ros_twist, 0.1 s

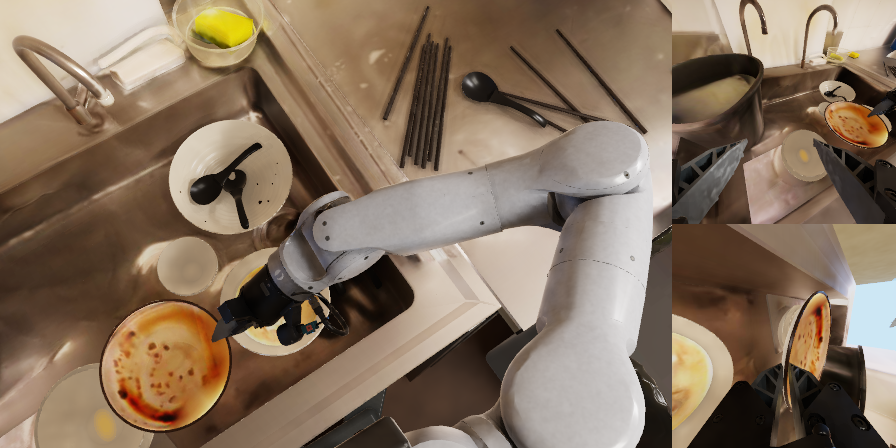R 298 59 182, 0 82 -57, -1 57 82, 3. L 249 405 327, 75 -29 -60, -37 -93 -1, 78. Camera 87 -9 1111, 28 -16 -95, -51 -86 0

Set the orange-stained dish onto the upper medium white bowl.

right_twist: {linear: {x: 0.006, y: 0.062, z: 0.000}, angular: {x: 0.03, y: 0.01, z: 0.16}}
right_gripper: {position: 0.000}
left_twist: {linear: {x: 0.000, y: 0.000, z: 0.000}, angular: {x: 0.00, y: 0.00, z: 0.00}}
left_gripper: {position: 0.078}
